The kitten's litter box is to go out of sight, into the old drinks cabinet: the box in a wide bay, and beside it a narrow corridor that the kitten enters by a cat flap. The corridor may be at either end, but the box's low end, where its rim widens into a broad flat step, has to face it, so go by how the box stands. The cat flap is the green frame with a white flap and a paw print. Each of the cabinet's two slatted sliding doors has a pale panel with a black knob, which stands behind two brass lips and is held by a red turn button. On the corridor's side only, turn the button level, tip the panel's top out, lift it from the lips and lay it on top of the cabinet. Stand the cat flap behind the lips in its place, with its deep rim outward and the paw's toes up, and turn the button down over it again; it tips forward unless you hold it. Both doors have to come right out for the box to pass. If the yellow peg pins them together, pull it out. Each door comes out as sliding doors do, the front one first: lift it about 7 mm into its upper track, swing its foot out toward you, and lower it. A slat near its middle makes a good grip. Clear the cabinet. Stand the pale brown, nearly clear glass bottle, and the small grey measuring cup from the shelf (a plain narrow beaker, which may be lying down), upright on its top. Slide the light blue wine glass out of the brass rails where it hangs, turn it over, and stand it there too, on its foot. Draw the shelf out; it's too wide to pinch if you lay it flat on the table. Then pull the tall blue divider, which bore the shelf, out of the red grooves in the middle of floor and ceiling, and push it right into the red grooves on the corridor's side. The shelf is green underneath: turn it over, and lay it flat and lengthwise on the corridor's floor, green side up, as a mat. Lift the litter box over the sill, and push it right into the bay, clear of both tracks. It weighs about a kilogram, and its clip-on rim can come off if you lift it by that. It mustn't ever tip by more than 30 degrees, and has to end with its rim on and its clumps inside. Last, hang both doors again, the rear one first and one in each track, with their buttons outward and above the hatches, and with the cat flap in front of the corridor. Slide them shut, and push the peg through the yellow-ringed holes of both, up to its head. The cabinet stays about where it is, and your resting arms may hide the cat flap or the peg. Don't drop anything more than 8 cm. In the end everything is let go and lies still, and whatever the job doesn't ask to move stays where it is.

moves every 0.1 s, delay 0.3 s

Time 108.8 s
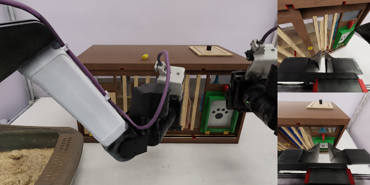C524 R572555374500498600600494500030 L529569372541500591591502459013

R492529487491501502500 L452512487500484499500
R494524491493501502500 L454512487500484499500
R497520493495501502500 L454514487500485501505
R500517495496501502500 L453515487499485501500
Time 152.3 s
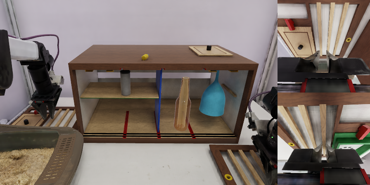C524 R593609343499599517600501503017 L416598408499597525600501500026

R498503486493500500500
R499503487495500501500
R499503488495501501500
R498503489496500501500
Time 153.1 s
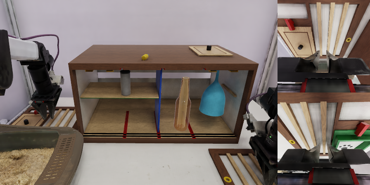C524 R593609341500599512600500504026 L416598408499597525600501500026

R501473508515500501500
R501485508511500501500
R500494507506500501500
R499497507505499502500
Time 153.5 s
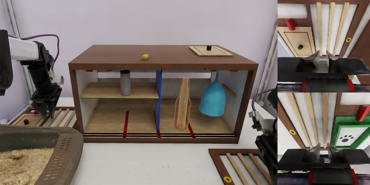C524 R592603335500599516600499503026 L416598408499597525600501500026

R500496510506499501500
R500496511506499501500
R500496511506500501500
R500496510506500501500
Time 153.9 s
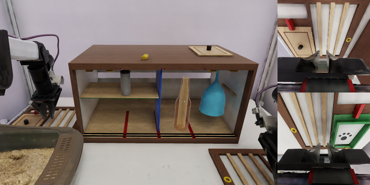C524 R593601335501598518600499503026 L416598408499597525600501500026

R500496509505500501500
R500497506504500500500
R500499503
hold
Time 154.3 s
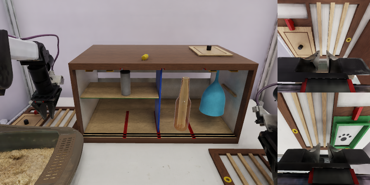C524 R593600336500598521600500503026 L416598408499597525600501500026

hold
hold
hold
R499489496502500501500 L500490498506500500500
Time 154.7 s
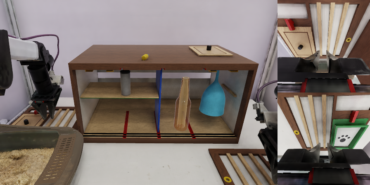C524 R593600338499597524600500503026 L416598408499597525600501500026

R498477494505499501500 L499480496511500500500
R498456497513500501500 L500461483515501500500
R499440502519500501500 L499439480522501501500
R498434508523501501500 L499428476525501500500
R495435513525501501500 L500427473525501500500
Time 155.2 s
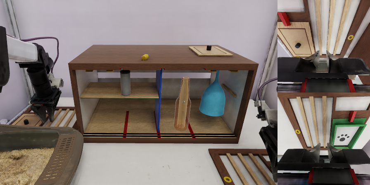C524 R592597337499596528600500503026 L416599404499597524600501500026

R489453513521501501505 L502439478523501500500
R485468513518501502505 L503453481520501499500
R482477516517502502500 L505463483518502499500
R479482522519503502509 L510469482518501499500
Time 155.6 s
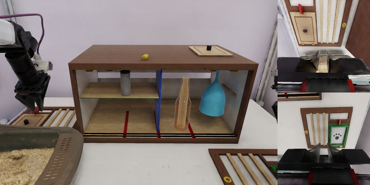C524 R592578340501585552600498502026 L416578392497590543600503501026

R477488526521504501509 L514470480520500499500
R479492527520505501507 L517470482521500499500
R477494531522506501509 L524473484523499499500
R475494536525508502508 L529477486525498499500
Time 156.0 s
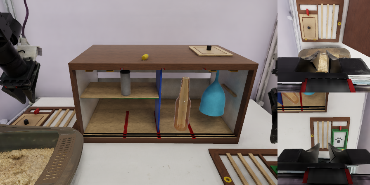C524 R586571343497575566600499505036 L417567382496582557600503502026

R477493534524508502506 L528484489521498499500
R475491535526508503509 L528485491523496499500
R474486538529509504508 L528483494525494499500
R477486535526509504506 L525487497522493499500
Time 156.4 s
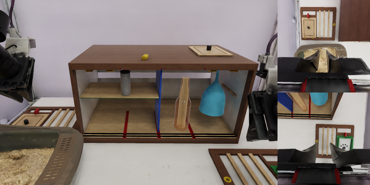C524 R576574348495564576600498508047 L423561371497570572600503501026

R475485535527508505509 L530484499523494499500
R474483536528509506509 L531481505525492498500
R475485532526508506506 L529485506523493498500
R474482530526507507508 L533485508523493496510
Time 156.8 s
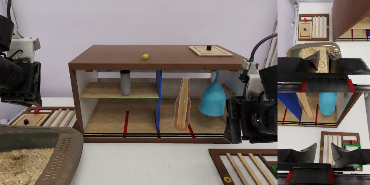C524 R567575354495548587600497508056 L434559364498555583600503501026

R476477530528507509508 L532482513523492495510
R474474530530507510506 L537482515524493495507
R472475529529506509509 L542483516524494495507
R472475528529505508509 L541483517524493494507
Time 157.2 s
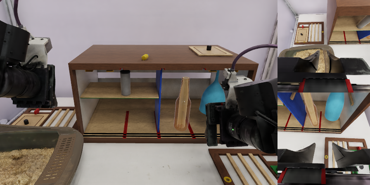C524 R559579361496535594600495506068 L445558362498540592600504500032

R472472526529505509507 L541482518524493493505
R481470520525504509500 L528481515520493492500
R485474524520503508500 L529479513521493492507
R488476531516503507500 L532479511522494493507
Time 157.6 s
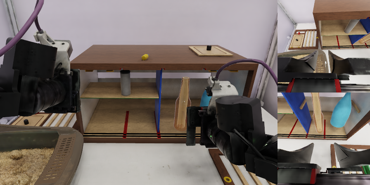C524 R550581368496518598600495505079 L459558364500524597600504499042

R486486539512502504500 L540483511523495494505
R490491538508502503500 L546489509521497496507
R494490531506501503500 L543488509521497496507
R497488525505501503500 L542486508521498495505
